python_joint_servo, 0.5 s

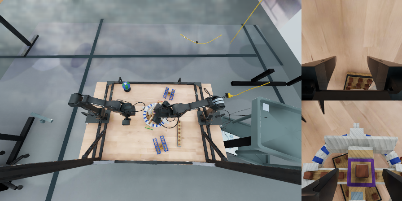R joints 9 101 81 -40 25 34, 7 -18 173, 34 51 -79, 84 -53 1, 54. L joints 0 76 42 -41 0 0, -4 205 75, 0 -26 -97, 100 -2 1, 55. Camera -290 22 1046, 41 1 -91, 2 -100 0
right.servo_j([0.154, 1.768, 1.412, -0.691, 0.430, 0.588])
right.gripper.move(0.054)
left.servo_j([0.000, 1.318, 0.730, -0.716, -0.006, -0.004])
left.gripper.move(0.055)

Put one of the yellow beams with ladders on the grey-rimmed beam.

right.servo_j([0.217, 1.829, 1.691, -0.976, 0.387, 0.561])
right.gripper.move(0.055)
